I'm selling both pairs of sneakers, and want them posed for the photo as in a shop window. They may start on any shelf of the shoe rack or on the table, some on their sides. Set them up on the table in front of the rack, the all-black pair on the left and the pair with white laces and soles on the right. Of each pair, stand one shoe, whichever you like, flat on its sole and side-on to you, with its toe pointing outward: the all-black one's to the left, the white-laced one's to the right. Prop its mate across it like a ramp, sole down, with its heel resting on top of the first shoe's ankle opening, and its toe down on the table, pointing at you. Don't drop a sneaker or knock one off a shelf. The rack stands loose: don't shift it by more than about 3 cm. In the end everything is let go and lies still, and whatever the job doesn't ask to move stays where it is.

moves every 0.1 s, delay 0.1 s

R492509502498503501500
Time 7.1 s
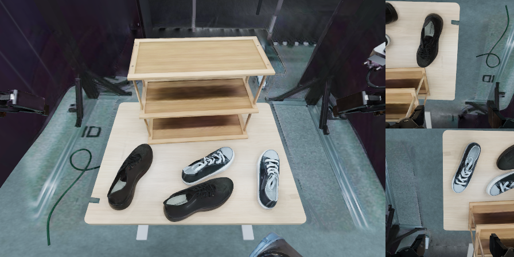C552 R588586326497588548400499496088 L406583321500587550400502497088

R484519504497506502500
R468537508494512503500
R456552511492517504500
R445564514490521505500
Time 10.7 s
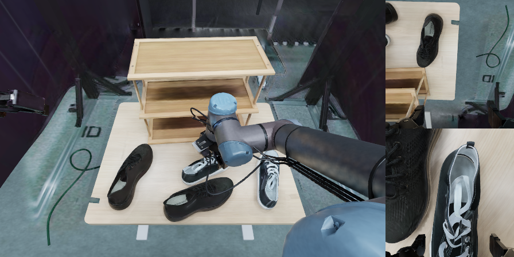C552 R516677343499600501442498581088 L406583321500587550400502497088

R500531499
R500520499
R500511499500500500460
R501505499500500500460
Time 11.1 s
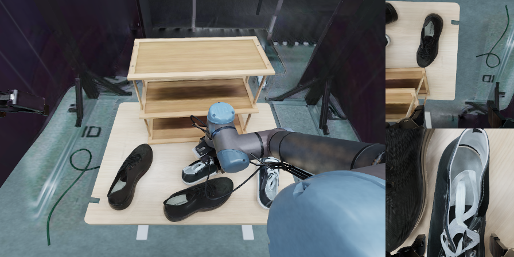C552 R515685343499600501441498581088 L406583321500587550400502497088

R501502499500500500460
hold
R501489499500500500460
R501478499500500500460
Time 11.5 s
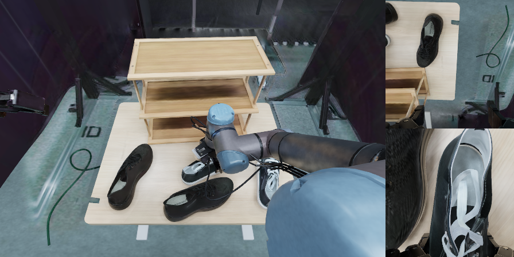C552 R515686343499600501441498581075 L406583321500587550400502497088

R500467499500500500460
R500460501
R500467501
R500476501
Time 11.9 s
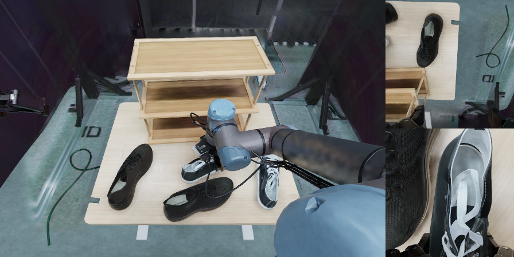C552 R516680342499600501441499581076 L406583321500587550400502497088

R500486501
R500492501
R500496501
hold
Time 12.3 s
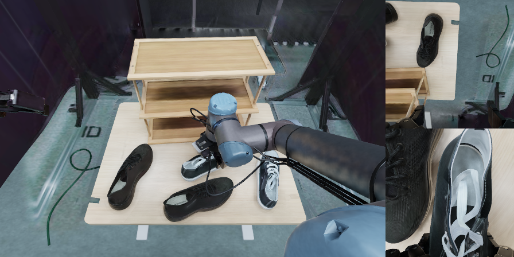C552 R515675343499600501441498581076 L406583321500587550400502497088

hold
R500502500
R500502500
R500502500
R500502500
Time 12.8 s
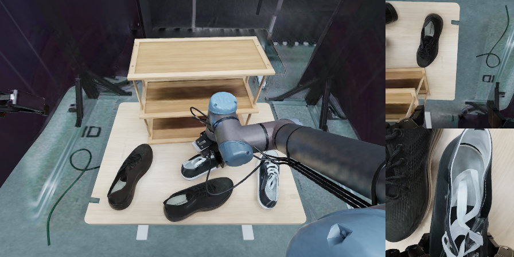C552 R515675343499600502441498581076 L406583321500587550400502497088

R500503499
R501502499
hold
hold
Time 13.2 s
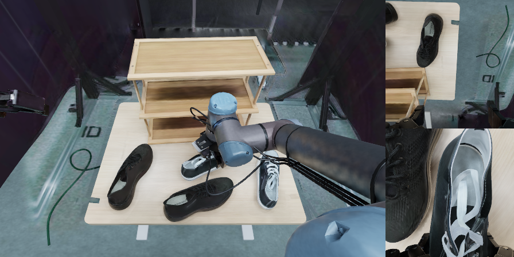C552 R515675343499600501441498581076 L406583321500587550400502497088

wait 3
R506500503500506500490
R512500506500513500490
R523500512501526500490
R532500516501536500490
R536499518500541500490
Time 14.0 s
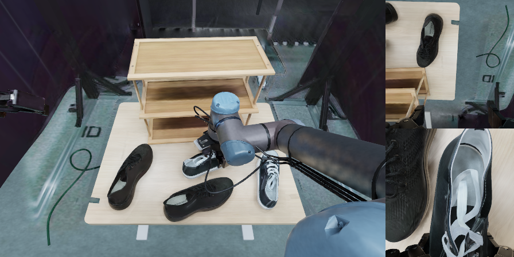C552 R518675344499600501450498586076 L406583321500587550400502497088

R537498518499544500490
R531501515498539500490
R525504512497533500490
R517517509497523500490
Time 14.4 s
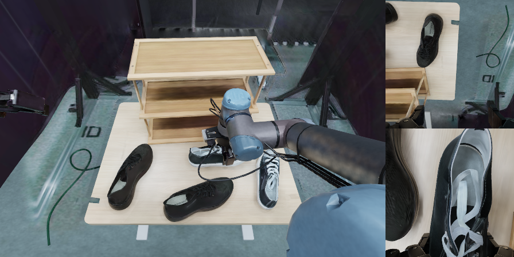C552 R527675348499600501482499598076 L406583321500587550400502497088

R511528506498515500490
R506530504499509500490
R503529503500505500490
R501522501500502500514
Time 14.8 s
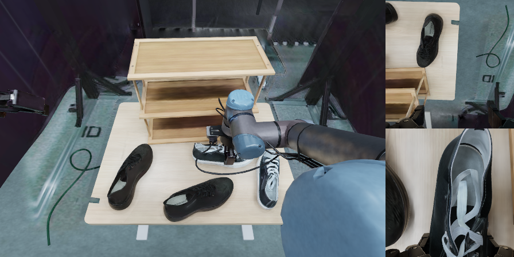C552 R530681350499600499497501600076 L406583321500587550400502497088

R500515500500501500513
R500509500500500500513
R500505500500500500513
R500503500500500500512
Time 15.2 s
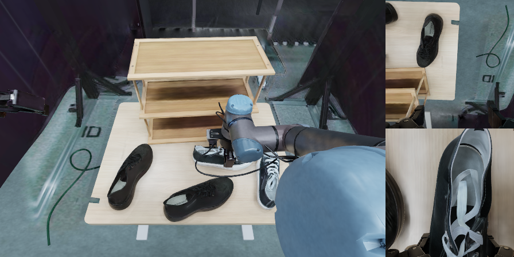C552 R530685350499600499498501600082 L406583321500587550400502497088

R500502500
hold
hold
hold
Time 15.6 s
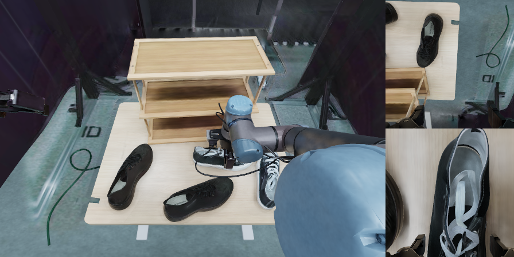C552 R530685350499600499498501600088 L406583321500587550400502497088

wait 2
R500486500 L504511499499502499500
R500472501 L508521497498504499500
R506449498501500501500 L516542494495508498460
R512431497502500503500 L523559491494511497460
R526418490504500506500 L529575489492514496460
R539411484506499510500 L534585488491516496490
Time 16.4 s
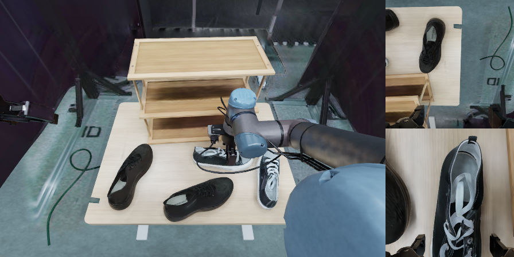C552 R531676349498600499498501600088 L409591320504588547400503503082

R549407479507498513500 L536591487490517495460
R555407474508498514500 L537594486490518495469
R558407472509498515500 L537596485489518495483
R560406471509498515500 L537597485489518495483
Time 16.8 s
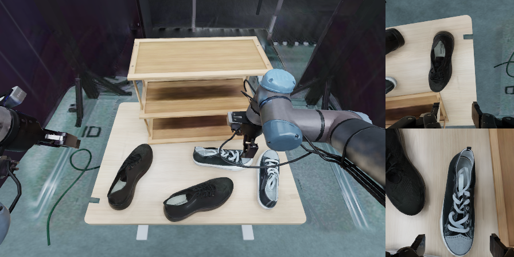C552 R542654345489599504497495600088 L418612317513591539402508516045

R560406471509498516500 L537597485489518495490
R561405471509498516500 L537597485490518495500
R561404472510498516500 L535590485490517496500
R561404471510498516500 L532584486491516496500
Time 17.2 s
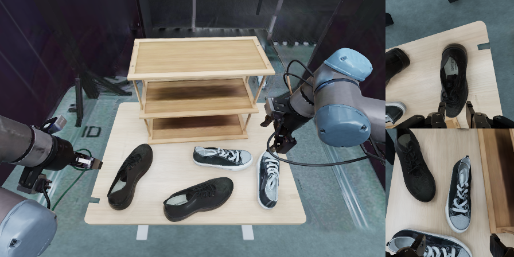C552 R557632339475596510497489599088 L427636314522593528405514529031

R560404471510498516500 L527570488492513497500
R560404471510498516500 L522558490494511497500
R557409473510498515500 L515540492496507498500
R554413474509498514500 L510525495497505499500
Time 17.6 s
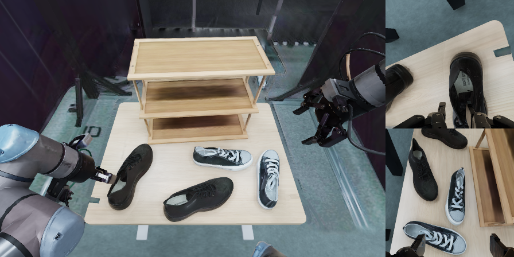C552 R572609332462591517497481598088 L434653311528594519410519539031

R545426478508498512500 L505514497499503499500
R538438482506499510500 L503507498
R526458487504499507500 L501504499
R516473492503500504500 L501502499
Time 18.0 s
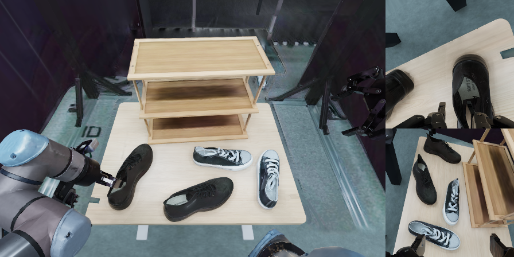C552 R584591327452585522498474597088 L435658311529594517411520542031

R508485496
R504492498
R501496499
R501497499
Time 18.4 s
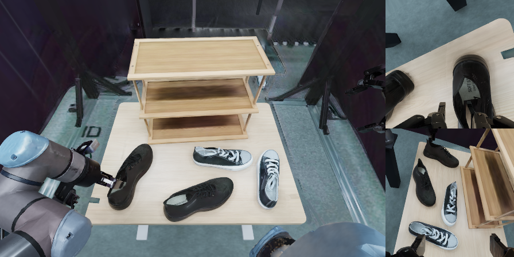C552 R587586326450584523499473596088 L436658310530594517412520542031

R500498500
hold
hold
hold
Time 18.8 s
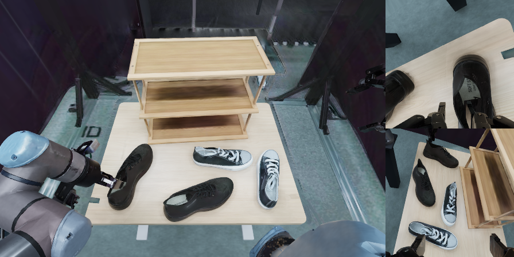C552 R587586326450584523499472596088 L436659310530594516412520542031

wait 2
L505513503499500501500
L510526506
L514538508
L515546508
L514544507
L512540505
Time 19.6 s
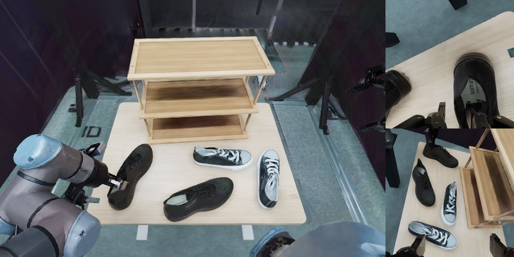C552 R587586326450584523499472596088 L438666312529594516411520542031

L509529503
L505519502
L503511501500500501469
L501505500500500501469
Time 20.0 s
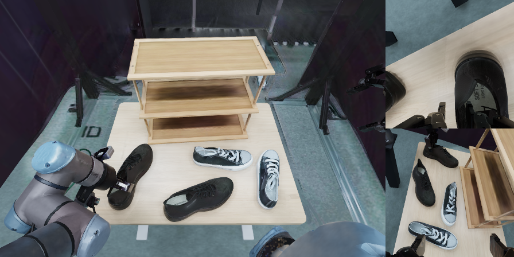C552 R587586326450584523499472596088 L441673313529594516411520542031

L500502500500500501469
hold
L500500499500500500479
L500500499500500500493
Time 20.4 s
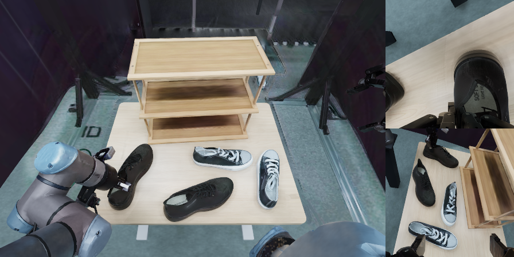C552 R587586326450584523499472596088 L441674314528595516411519542007

L500489499499501499494
L500478499499501497494
L500467500499501497494
L501459502
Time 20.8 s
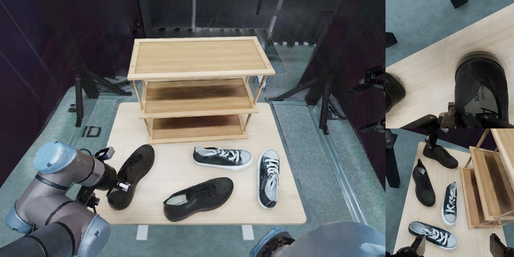C552 R587586326450584523499472596088 L441673313529595515412520542006

L501467501
L501476501
L500485501
L500492501
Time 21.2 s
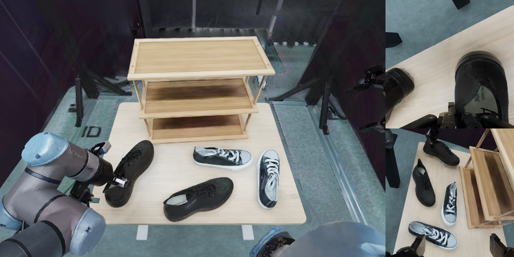C552 R587586326450584523499472596088 L441665313530594514412522542006

L500495501
L500497501
hold
hold
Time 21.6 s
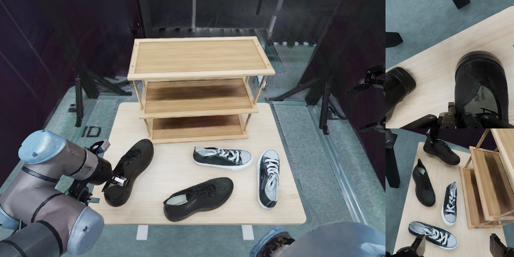C552 R587586326450584523499472596088 L441663313531594515412522542006

hold
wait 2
L504501506500493500494
L507502510500486500494
L514502520500472500494
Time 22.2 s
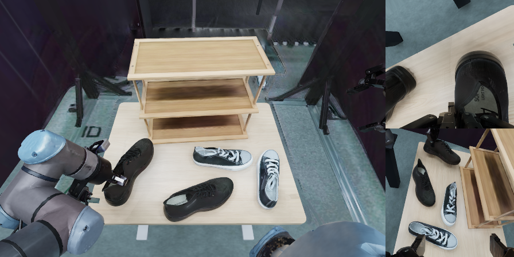C552 R587586326450584523499472596088 L441663314531594515412522541006

L519503528500460501494
L524502535500450501494
L527502540501443500494
L530501544501440500494
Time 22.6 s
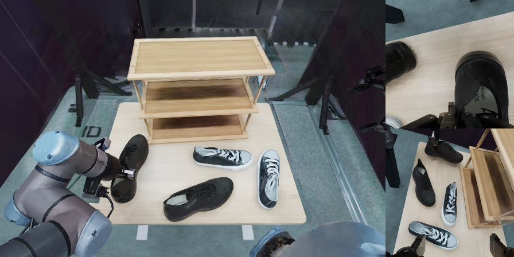C552 R587586326450584523499472596088 L445664320524594523403521514006

L532500546501438500494
L533499547501437500494
L533499548501437500494
L533499549500438500494
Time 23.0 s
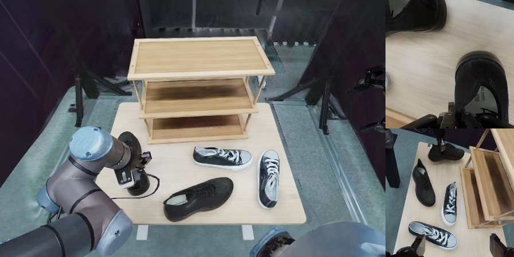C552 R587586326450584523499472596088 L452664331509594532409521464006

L533498550500438500494
L533497550499439501494
L533497550498439501494
L531497547498444501494
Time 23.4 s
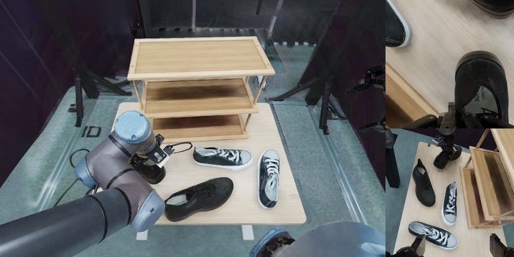C552 R587586326450584523499472596088 L460664343492595532439520424006

L529498543498448501494
L523503536498458501494
L519507529499465500494
L512519520499476500494
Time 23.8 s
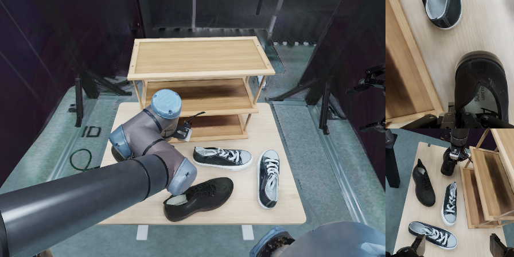C552 R587586326450584523499472596088 L467663354479595523477519404006

L508529513499485500494
L504532507499491500494
L502531503500496500494
L501523501500498500518
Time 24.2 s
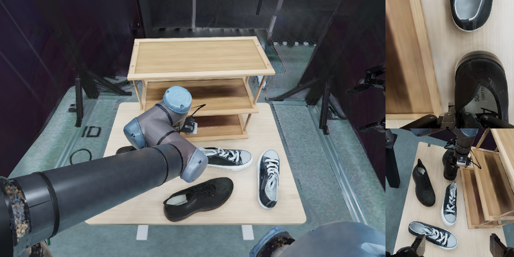C552 R587586326450584523499472596088 L469669358476595519492518402006

L499516500500499501518
L499510499500499501518
L499505499500500501518
L499503499500500500512
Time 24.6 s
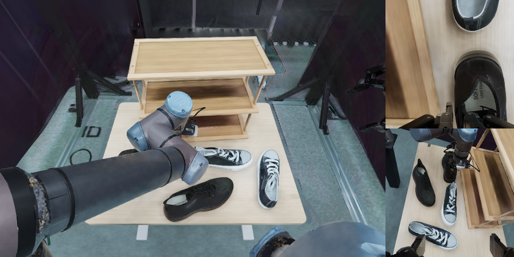C552 R587586326450584523499472596088 L469673358476595519494518402018

L499502499
hold
hold
hold
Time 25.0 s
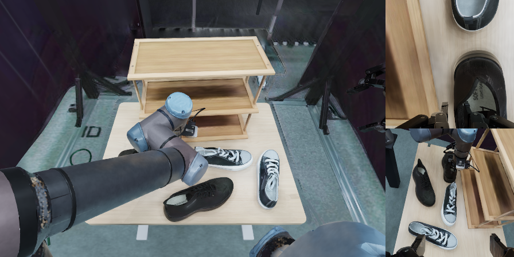C552 R587586326450584523499472596088 L469674358476595519494518402024

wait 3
L504487498
L507474495
L510462487500498500500
L514453480500496498500
L514460465501492496507
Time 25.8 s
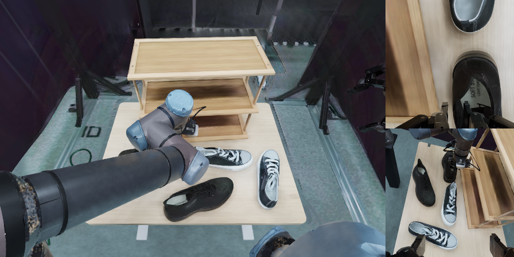C552 R587586326450584523499472596088 L470670356476595519494518402024

L513469453501488494507
L516479436502483490507
L518487421503479488507
L521491411503476486500
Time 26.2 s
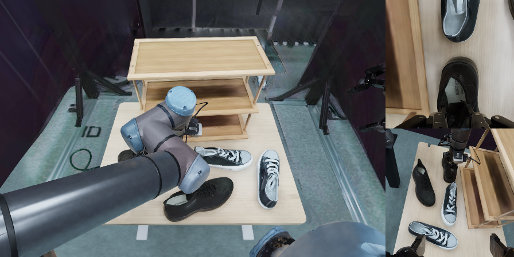C552 R587586326450584523499472596088 L474661346479596518504519402029

L523493405503474485500
L524494408503474486500
L523494412503476486500
L519495425502479489500
